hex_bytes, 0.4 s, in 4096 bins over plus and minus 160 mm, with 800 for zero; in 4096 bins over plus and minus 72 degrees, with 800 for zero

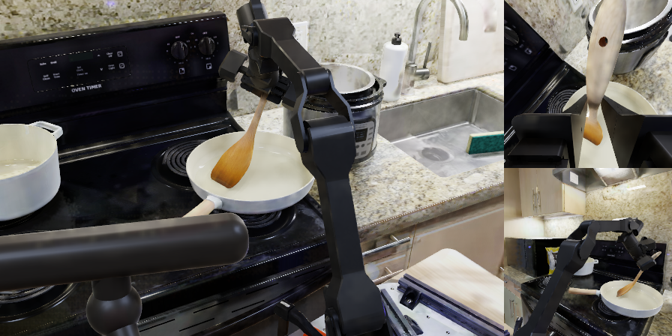R 29 492 1091, 4 76 65, 88 28 -38, 15. Camera 741, 0 53 85, 100 0 0

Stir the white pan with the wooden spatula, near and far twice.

6D0A9169474B82193AFFF
